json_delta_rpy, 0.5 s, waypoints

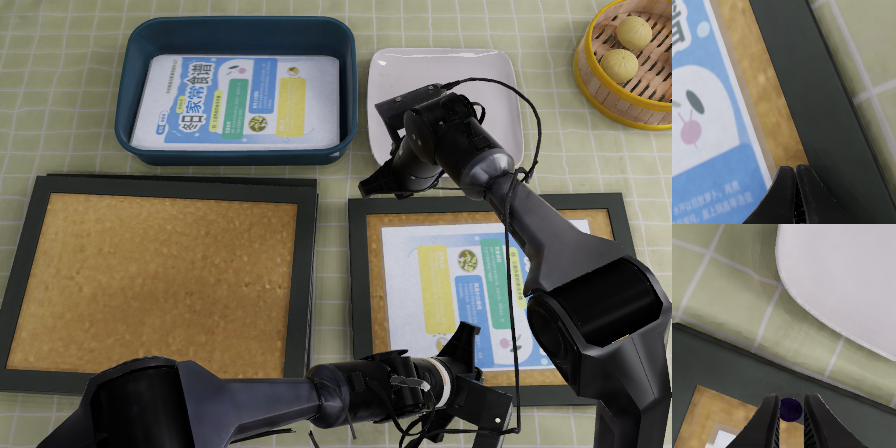R 428 -89 63, 18 10 -98, 43 -90 -1, 9. L 171 -179 25, 20 -55 -81, -86 30 -41, 0. Camera 3 -7 866, 41 1 -91, 2 -100 0

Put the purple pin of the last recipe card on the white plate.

{"right": {"position": {"x": 99.2, "y": -54.7, "z": -3.2}, "rotation": {"roll": 1.7, "pitch": -3.7, "yaw": -9.4}, "grip": 0.00}, "left": {"position": {"x": -0.8, "y": 4.3, "z": -6.8}, "rotation": {"roll": 1.6, "pitch": 0.6, "yaw": 0.1}, "grip": 0.01}}
